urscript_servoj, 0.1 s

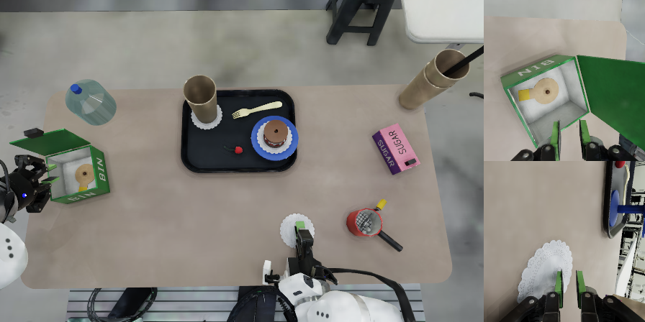R joints 23 -13 29 -166 -111 141 66, 340 -171 23, 84 1 -55, 55 0 84, 19. L joints 30 -32 -26 -158 -38 155 -55, 471 457 161, 50 1 -87, 87 1 50, 26. Camera 314 -17 875, 25 1 -97, -1 -100 -1
servoj([0.4001, -0.2349, 0.4984, -2.9045, -1.9368, 2.4663, 1.1536]) # right
rq_move(198) # right
servoj([0.5211, -0.5552, -0.4615, -2.7496, -0.6664, 2.7012, -0.9603]) # left
rq_move(178) # left

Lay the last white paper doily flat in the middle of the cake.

servoj([0.4786, -0.2681, 0.5704, -2.9379, -1.7644, 2.4458, 1.1212]) # right
rq_move(180) # left
